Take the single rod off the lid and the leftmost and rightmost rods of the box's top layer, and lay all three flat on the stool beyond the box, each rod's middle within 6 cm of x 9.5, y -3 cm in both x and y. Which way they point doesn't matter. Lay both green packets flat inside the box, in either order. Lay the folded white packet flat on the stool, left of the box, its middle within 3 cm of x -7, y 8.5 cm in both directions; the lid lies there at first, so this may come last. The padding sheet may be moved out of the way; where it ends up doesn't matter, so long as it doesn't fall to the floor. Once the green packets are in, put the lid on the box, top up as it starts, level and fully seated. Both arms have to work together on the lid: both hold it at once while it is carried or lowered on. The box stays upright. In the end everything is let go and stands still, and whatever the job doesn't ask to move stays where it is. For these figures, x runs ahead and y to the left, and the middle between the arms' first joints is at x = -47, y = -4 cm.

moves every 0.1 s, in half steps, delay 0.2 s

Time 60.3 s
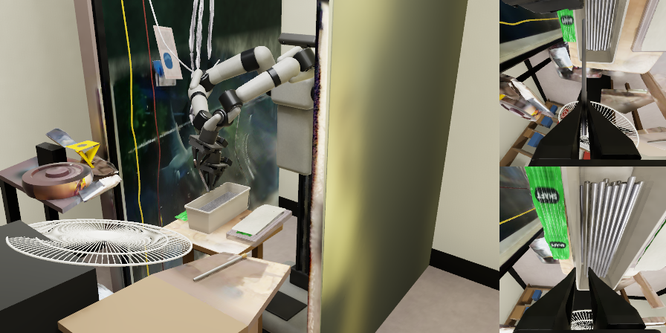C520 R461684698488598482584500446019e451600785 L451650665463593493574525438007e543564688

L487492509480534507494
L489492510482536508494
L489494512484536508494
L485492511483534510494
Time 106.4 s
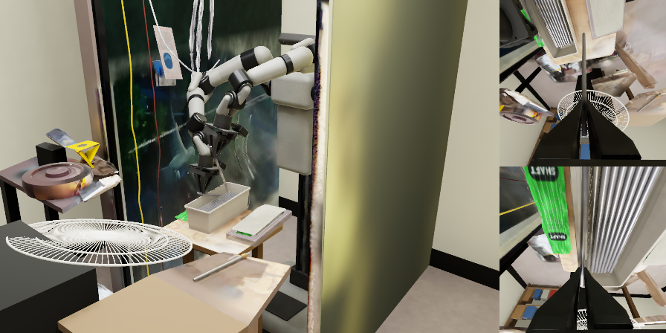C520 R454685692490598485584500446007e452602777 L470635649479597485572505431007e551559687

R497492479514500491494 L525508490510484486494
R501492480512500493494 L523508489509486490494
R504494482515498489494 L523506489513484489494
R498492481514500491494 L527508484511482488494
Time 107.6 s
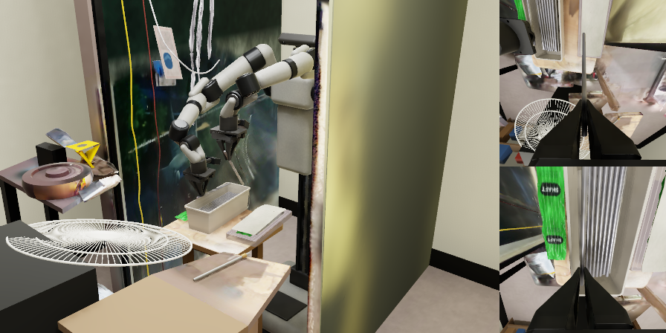C520 R455685686507599512584500446007e461602751 L481635642499600497590500456007e548564685

R502494490 L505506503
R499496496 L503504503
R497496495 L503504503
R497496495 L503504503
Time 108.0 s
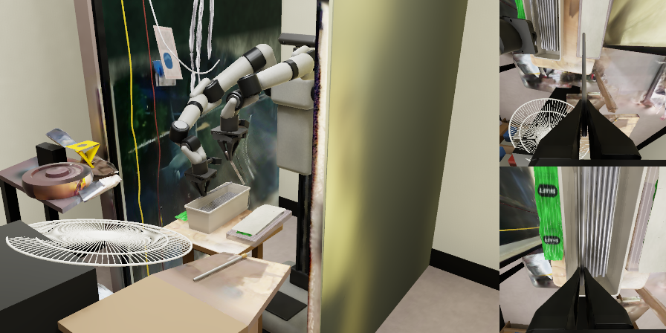C520 R457684685508599513585500447007e462602749 L482635641500600499591500458007e548565684

R499496496 L503506503
L501504502
hold
hold
hold
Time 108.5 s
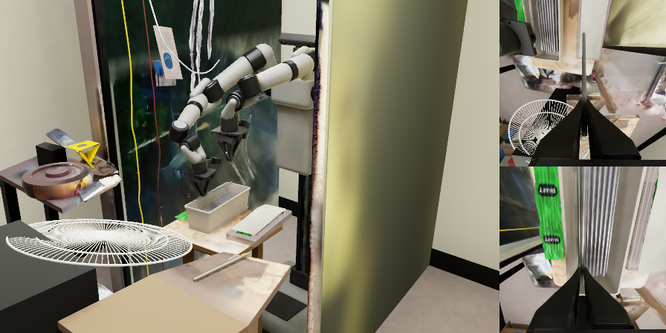C520 R456684685508599512585500447007e462602749 L482636642500600499591500458007e548565684

hold
R493500496500512500494
R483500492500524500494
R473500492500534500494
R470502495500538498494
R471502493500538498494
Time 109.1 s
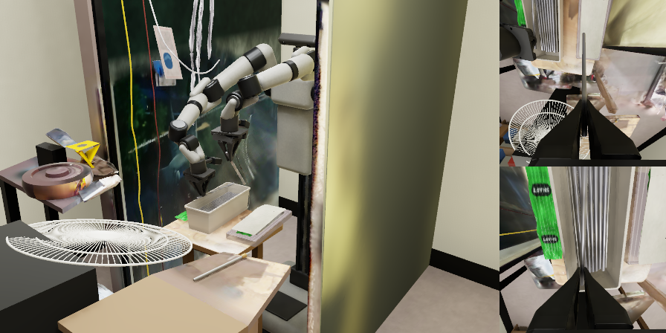C520 R455683682511599510577498436006e462602749 L482636642500600499591500457007e548565684

R464502497500540500494
R466504498500540498494
R466502498500540498494
R471502493500540498494
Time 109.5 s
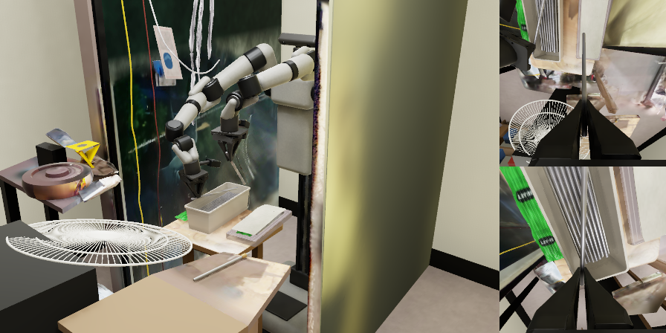C520 R450684679515599506556497417006e461601751 L482636642500600499591500457007e548565684

R468502496500540500494
R467504498500538500494
R470500495498538500494
R473498492496538499494
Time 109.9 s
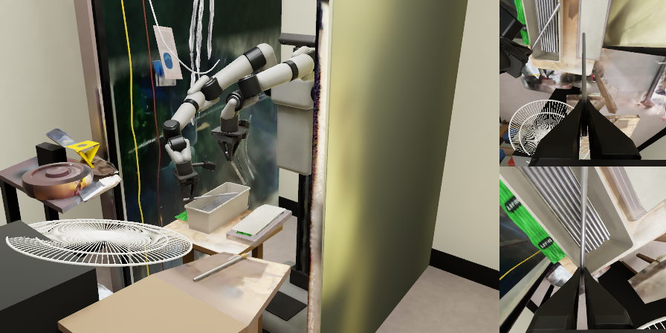C520 R445684677517599502531496405006e460601753 L482636642500600499591500457007e548565684

R473500492496538499494
R470500489496538499494
R470500489496538499494
R472500487496538499494
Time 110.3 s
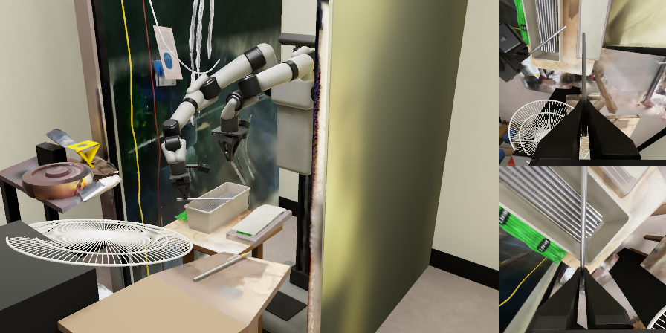C520 R439684676517598496504496400006e459600755 L482636642500600499591500457007e548565684

R474500490496538501494
R473500492496538501494e493506513
R472500489496538501494e494508509
R470500489496540499494
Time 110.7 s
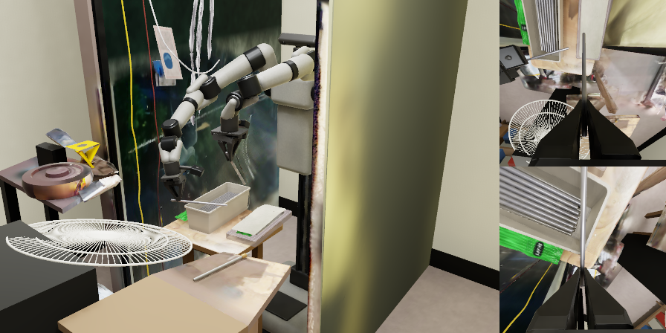C520 R435684673515598491477494403006e458600756 L482636642500600499591500457007e548565684

R474504490496540499494
R476504488496538501494
R475502486496538501494
R483520486496528501494
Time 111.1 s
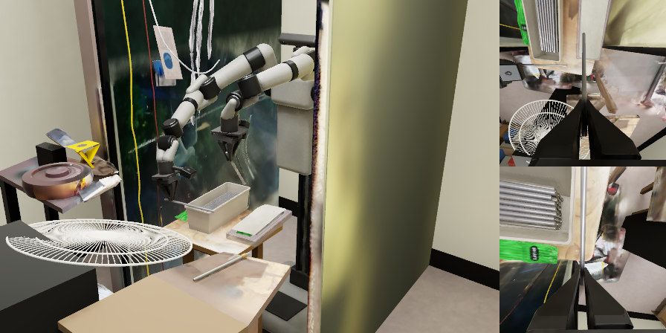C520 R427684672510598486450493414006e458601756 L482636642500600499591500457007e548565684

R492542484496520501494
R495572497500512502494
R497582503
R504558501
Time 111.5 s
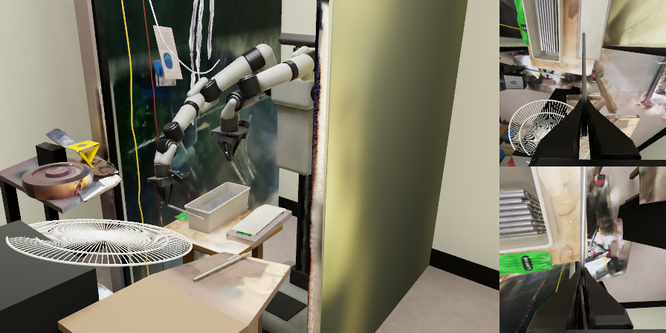C520 R425690670507598482437490423006e460604753 L482636642500600499591500457007e548565684

R507548496
R502542492
R501544496
R504542499
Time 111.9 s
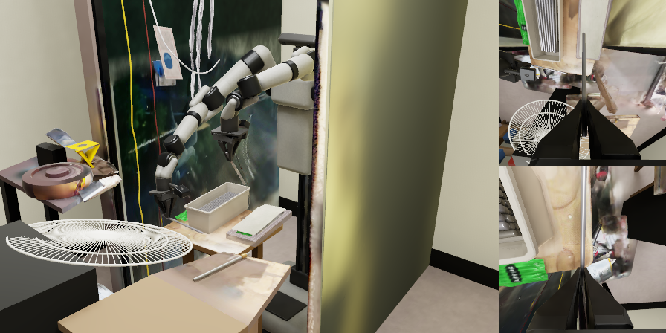C520 R424700670507598482437490423006e463611749 L482636642500600499591500457007e548565684

R504534499
R503526497500500502494
R503522497
R503520497
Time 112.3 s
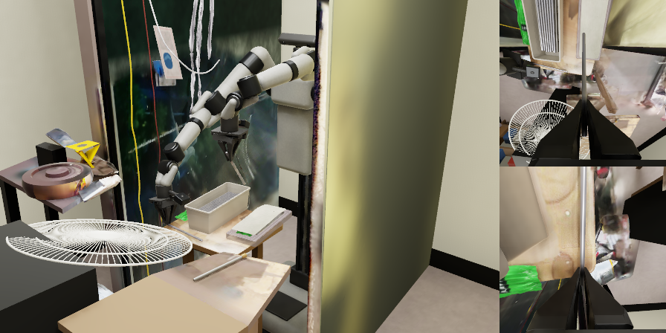C520 R425707670507598483436491423006e466614746 L482636642500600499591500457007e548565684

R502512499
R501516502
R500518502
R500520502
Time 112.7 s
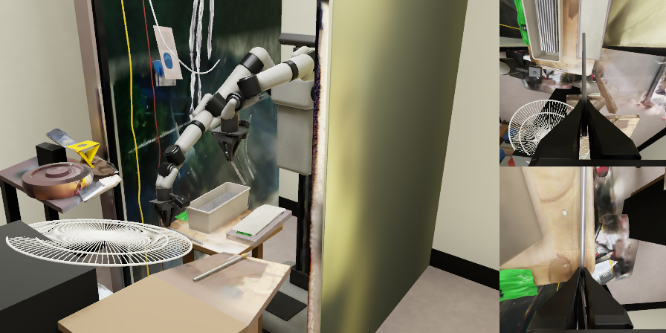C520 R425708670507598482437490423006e467615744 L482636642500600499591500457007e548565684

R503518503
R505514505
R502510507
R501510506
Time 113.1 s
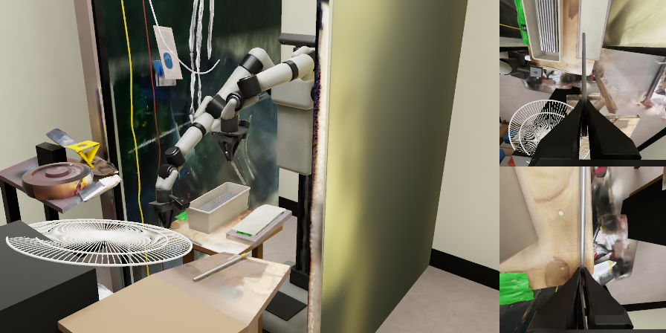C520 R424709669506598481436489424006e467617744 L482636642500600499591500457007e548565684

R498508508
R501508506
R499506506
R499506506
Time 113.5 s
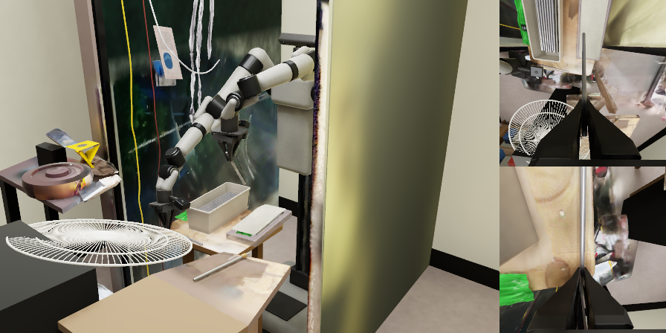C520 R425710669506598482437489423006e467617744 L482636642500600499591500457007e548565684

R499506506
R501506504
R501504502
R501504502
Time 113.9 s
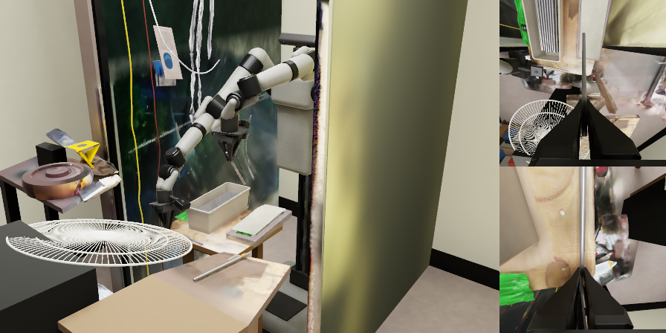C520 R425710669506598482437489423006e467617744 L482636642500600499591500457007e548565684

R501504504
R501504502
R501504502
R501504502
R501504502
R501504502
R501504502
R503502505504500499494
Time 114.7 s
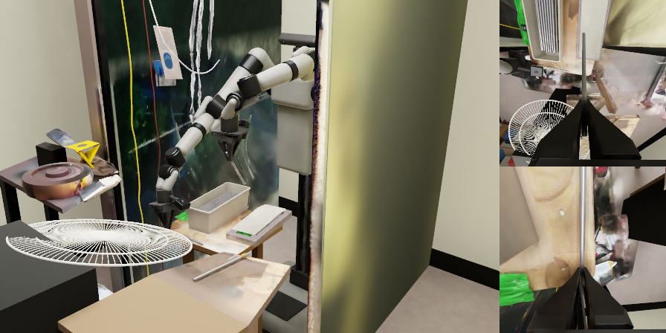C520 R425710669506598481437489423006e467617744 L482636642500600499591500457007e548565684

R506500508
R508502510506500499494
R504502509506500499494
R501502506
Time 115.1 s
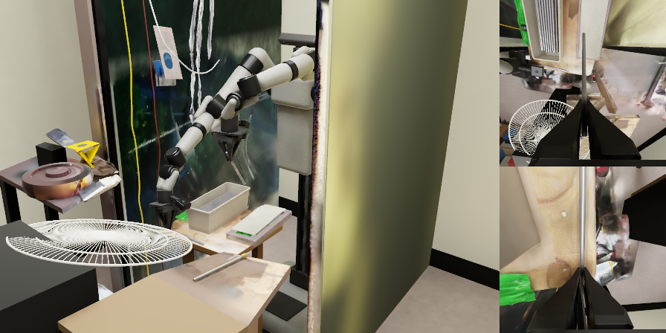C520 R426710669506598483437490423006e467616743 L482636642500600499591500457007e548565684

R498502508
R499502506
R501502506
R499502506
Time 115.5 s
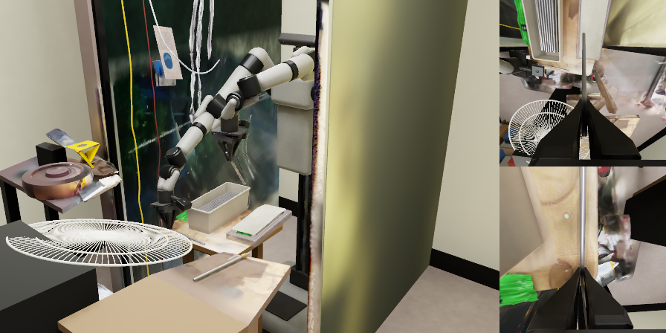C520 R426710669507598483437491423006e468616743 L482636642500600499591500457007e548565684

R499502506
R501502504
hold
hold
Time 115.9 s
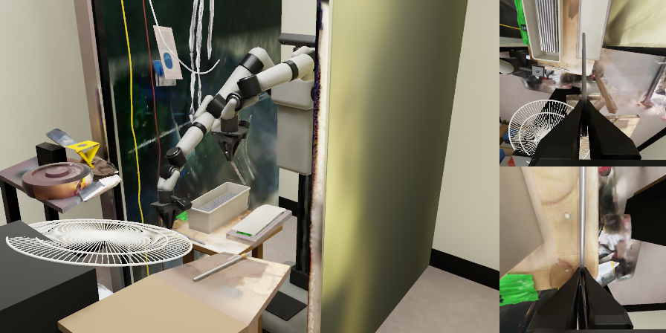C520 R426710670507599484437492423006e468616743 L482636642500600499591500457007e548565684

hold
hold
R500502500500500500514
R500502500500500500509
R500502500500500500507
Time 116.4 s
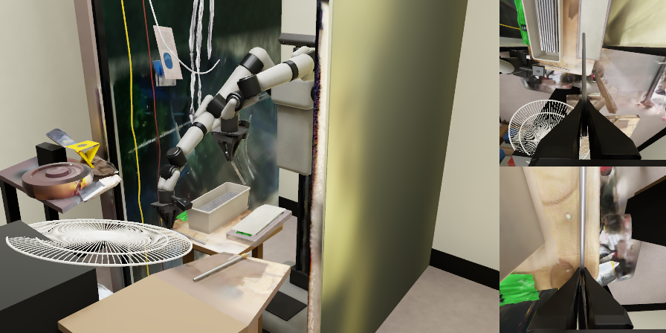C520 R427710670507599485437492423007e468616743 L482636642500600499591500457007e548565684

R499494496
R499496496
R499496496
R499496496
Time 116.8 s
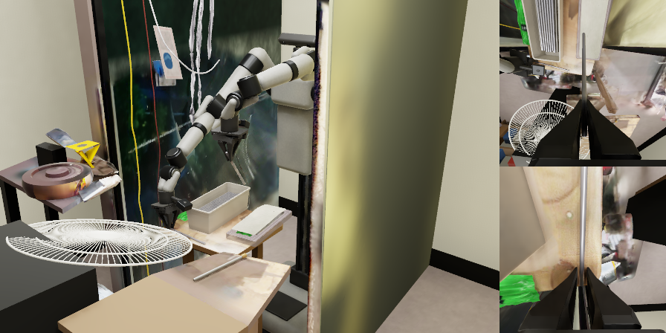C520 R427711670507599485437493423015e468616743 L482636642500600499591500457007e548565684

R499496498
R499496496
R499496496
R499488498 L492510506505492503494
R499480498 L485522513511482507494
R494468499 L477532519516472510494
R485460501 L479540520518468511494
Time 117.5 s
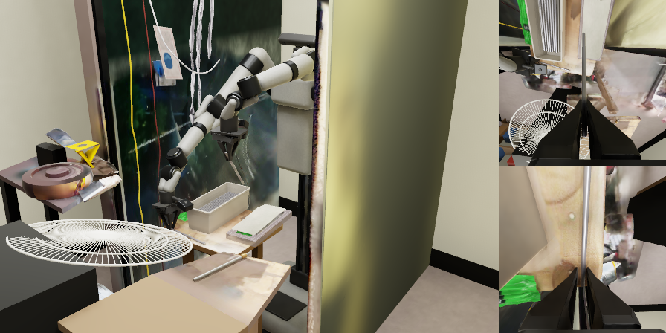C520 R429711671508599486438494422015e467615743 L480637643497600502593503463007e548566684

R481434493 L479536518516470512494
R484414488495500505500 L482532516514474512494
R485420486495500505500 L485524513510480511494
R483420494 L485522513508480510494
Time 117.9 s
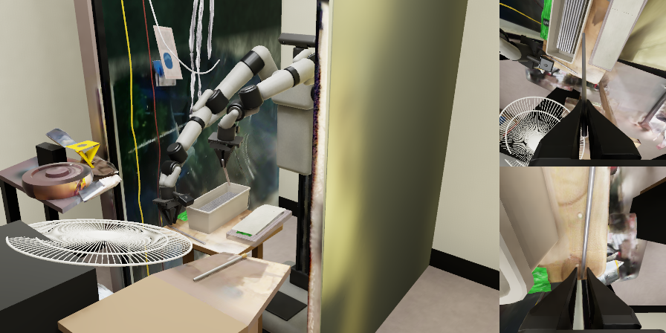C520 R429703672509599488438496422015e465610747 L476644646489599511598513483007e550567682

R490420500498502500500 L485522513510478511494
R494416501 L484522515510478511494
R499416512490502489500 L480526514511474513494
R510422527483502477500 L479534518511468515494
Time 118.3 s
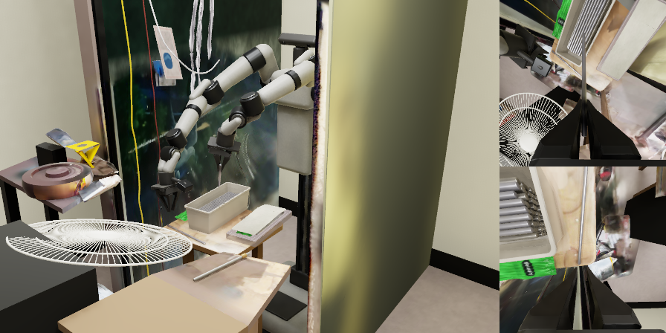C520 R428690672509599486437494423015e460602753 L472648649480597514598521498007e553567681

R497454530490502483500 L489524512508480510494
R495466536492504484500 L489522512508480510494
R515460532485502476500 L479522511509472514494
R521464515486500480500e484496550 L487520511506480510494
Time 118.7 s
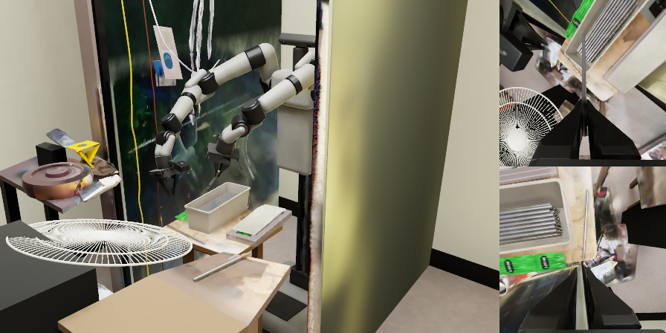C520 R429680677521595478434497425015e455596764 L469653651469594516595528515007e554568680

R500472525491502487500e487498546 L486522515506480510494
R508474525489502485500 L481526512507472514494
R510478517493500488500 L488524514506482510494
R498486508 L493522511504484507494
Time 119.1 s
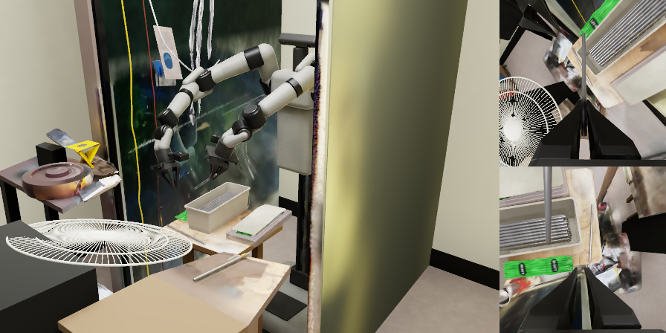C520 R433674681534589470434499425015e453595771 L464656653458590513588536532007e556569679

R501488496 L490518506502480511494
R502486490 L489518512504482509494
R504486491 L491516510504486507494
R502486492 L497510503501492504494
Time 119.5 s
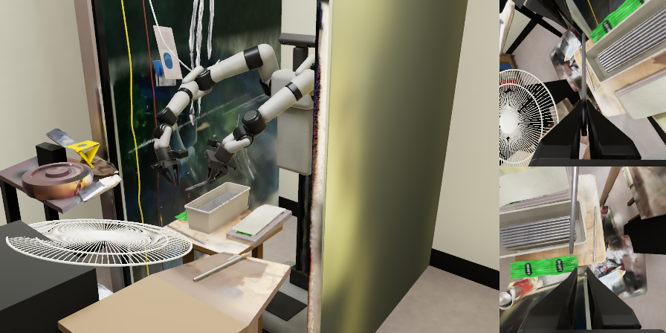C520 R433674683535589469433501426015e452595774 L462660655452587511581540542007e556570678

R503492495 L496510507501492504494
R501494496 L495512505501488504494
R501494496 L494516507502486507494
R501496496 L494516507502488507494
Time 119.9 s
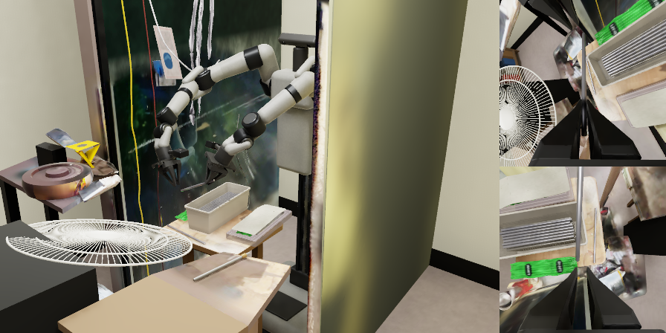C520 R433674683535588469433500425015e452595774 L461661656448585508577543548007e556571678

L498512508501494502494
L501506504
hold
hold
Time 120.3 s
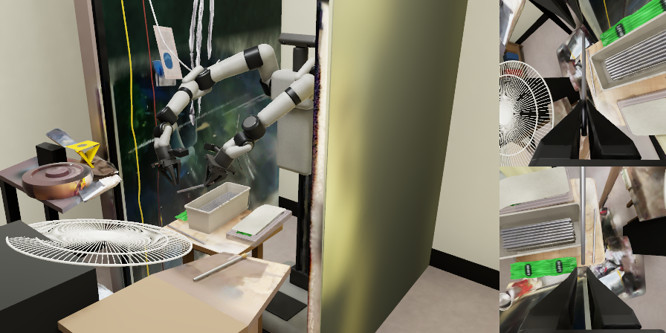C520 R433673682535588469433500425015e452595774 L460663656445584506573544552007e556572678

hold
hold
hold
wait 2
R502510499
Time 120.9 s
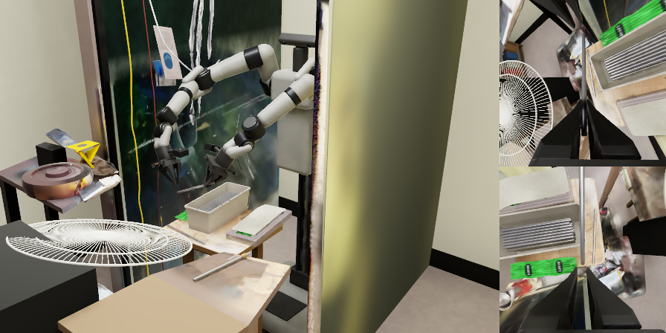C520 R433673682535588469434500425015e452595774 L461664657445584506573544552007e556572678

R506518493
R504522493
R508522492
R501520494
R497518495
R499518494
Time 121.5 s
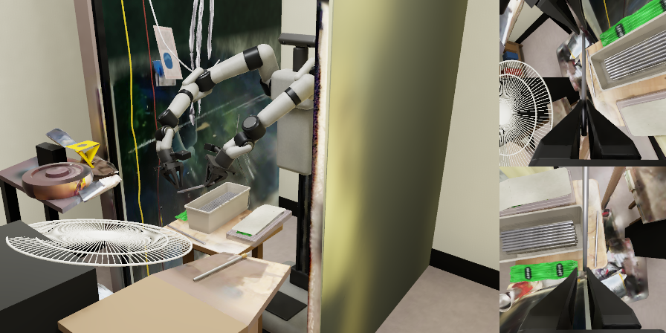C520 R436676681537588469434501425015e453597773 L461664657445584506573544552007e556572678

R499518494
R497516495
R495510497
R494506499
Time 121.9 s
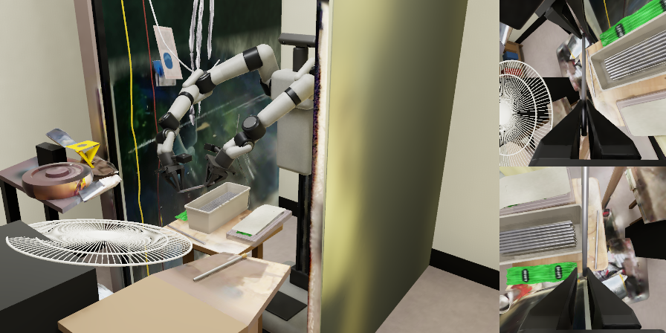C520 R436678680537588469434501425015e453598772 L461664657446584506573544552007e556572678

R494504499
R494504499
R494504499
R494504499
R494502501
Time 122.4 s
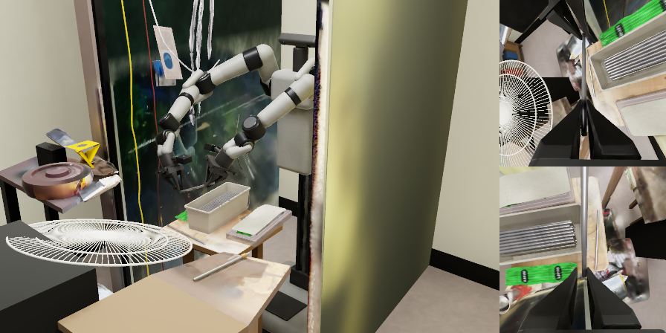C520 R436679680536588469434501425015e453599772 L461664657446584506573544552007e556572678

R496502501
hold
hold
hold
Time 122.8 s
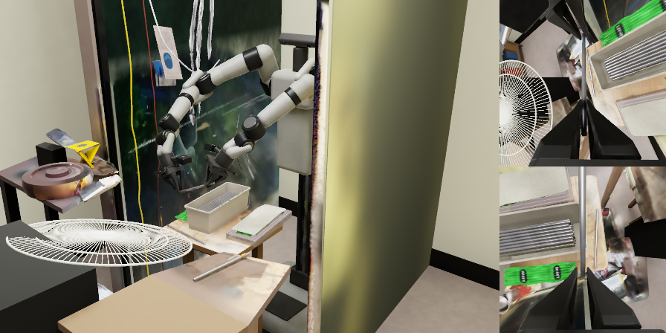C520 R436679680536588469434501425015e453599771 L461664657446584506573544552007e556572678

hold
R501502496
R501506494
R503506497
R502504499
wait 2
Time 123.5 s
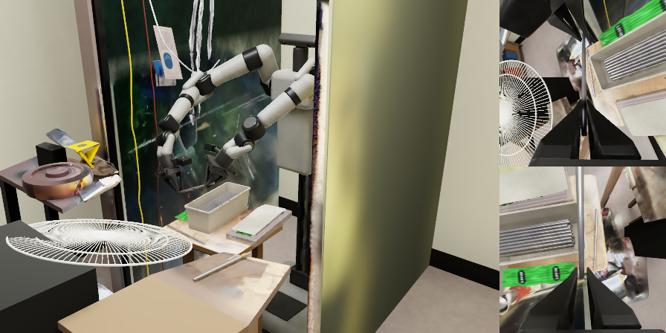C520 R436680680536588469434500425015e453599771 L461664657446584506573544552007e556572678

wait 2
R502500500500500500485
R502500500498500500485
R502500500498500500494
R500502500500500500494
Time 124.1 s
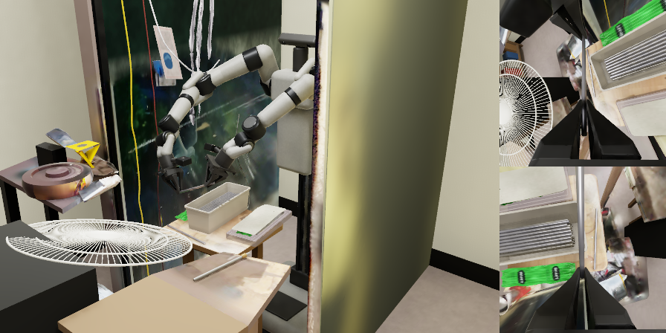C520 R436680680536588469434500425007e453599771 L461664656445584505573544552007e556572678

R500500500500500500494
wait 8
L500500500500500500530
L500500500500500500530
L500500500500500500524
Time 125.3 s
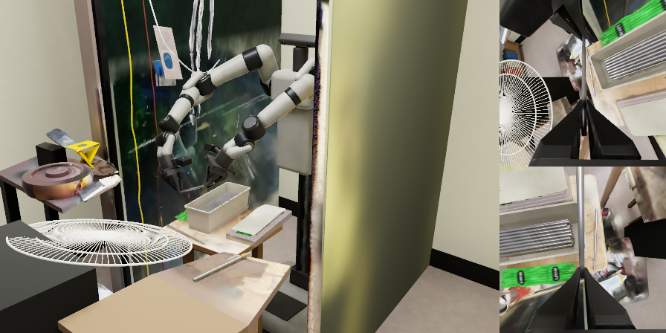C520 R436680679536588469434500425007e453600771 L461664656446584505573544552012e556572678

L500500500500500500505
hold
hold
hold
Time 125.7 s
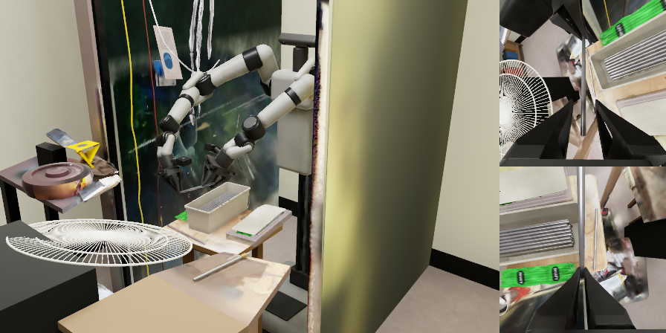C520 R436680679536588469434500425007e453600771 L461664656446584505573544552035e557571678

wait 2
L513480497
L526462496
L539450493499506498500
L548452489498512493500
R487504493506502510494 L544484496497522489500
R477508486512504519494 L537510501495530486500
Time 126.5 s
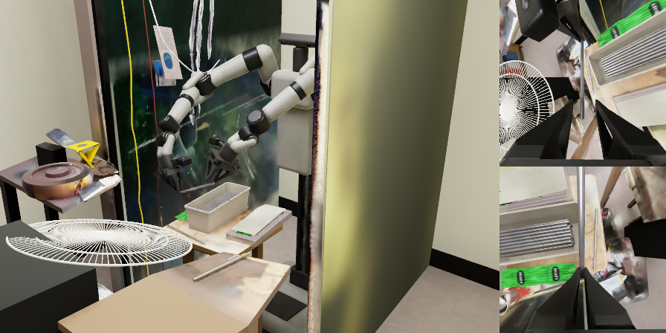C520 R436680679536588469434500425007e453599770 L467657657447585508576542550035e561567678

R470506472516502528494 L534524502494534482500
R472502462517500533494 L534530502492534482500
R470502462517502533494 L532530506492534484500
R472506464517502533494 L533532508492534482500
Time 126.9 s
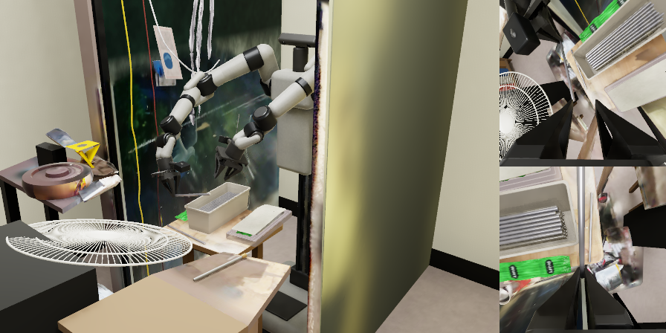C520 R429683677519596478432497427007e456599763 L474658657458590515588536530035e563566679

R476528474514500528494 L534532504492532482500
R485548478511500521494 L534530504492534484500
R495566485506500510494 L534530504489534485500
R508580494 L534532504487532485500
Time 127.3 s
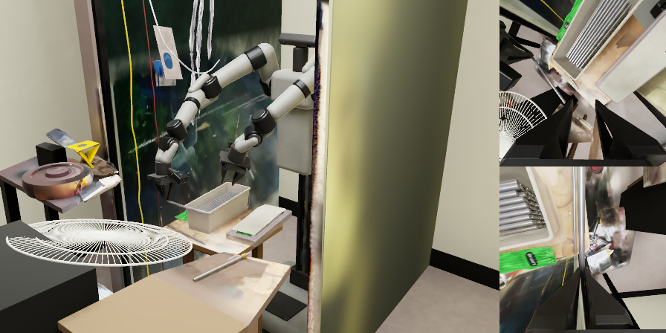C520 R422687672498599488433490427007e461601752 L480663658472594518596527507035e560567679

R509550498 L521520505492520490500
R509546498 L522520503492522490500
R502546492 L529522501489528487500
R506538493 L522520501492520490500
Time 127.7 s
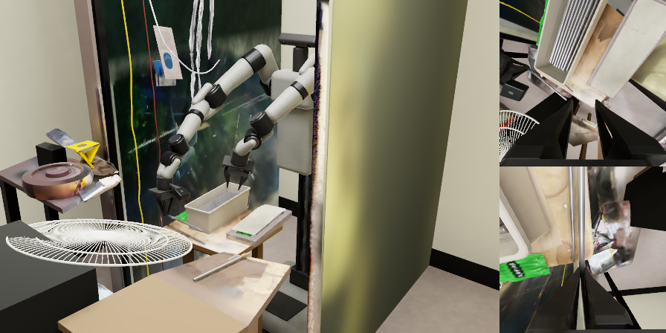C520 R423699672498599490432491427007e465607746 L484667659482597515597520489035e558568679

R515524497 L522520503492522492500
R507504496 L529524501488526491500
R501496494 L522518501492520492500
R499496496 L514512503493518494500
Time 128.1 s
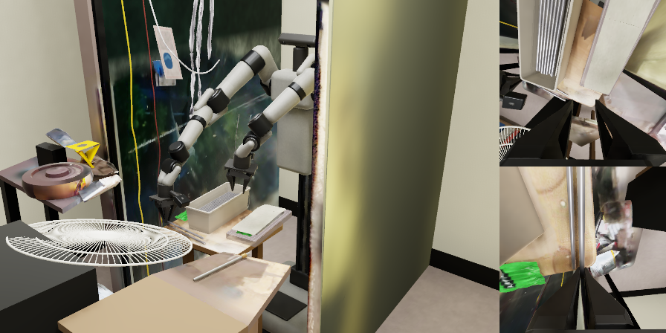C520 R423705672498599490432491427007e467610744 L490672658492599510595511472035e556569680

R499496496 L516514504491520494500
R499496496 L518514504491518494500
R499496496 L516510502493516496500
L509508504493514496500
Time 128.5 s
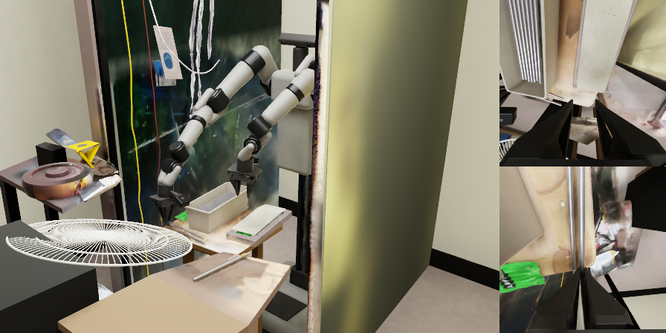C520 R423705672498599490432491427007e467610743 L494675658497600506592505462035e555569680

L512508503493514496500
L512508503493514496500
L510506500494512499500
L504504501496508499500
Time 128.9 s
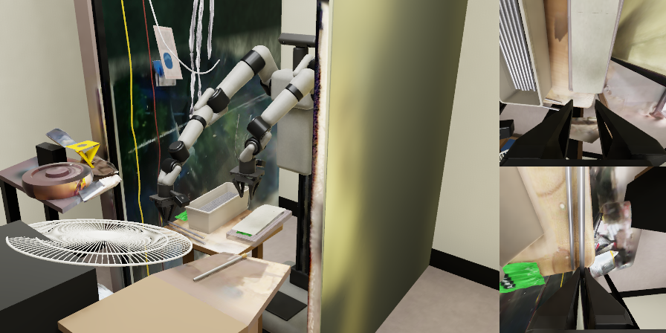C520 R423704671498599489432491427007e467610743 L496676659499600502588501453035e554569681

hold
Le507502496
Le507502496
hold
